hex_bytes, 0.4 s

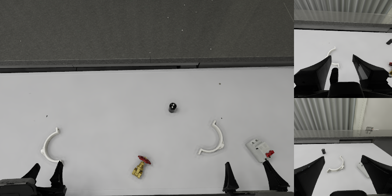R 269 556 40, -2 22 97, 100 0 2, 100. L -304 591 39, -4 49 87, 100 0 5, 63. Camera 726, -2 91 41, 100 2 0

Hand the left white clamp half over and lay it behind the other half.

8008008008008008000007447D58398904CC72BB3D
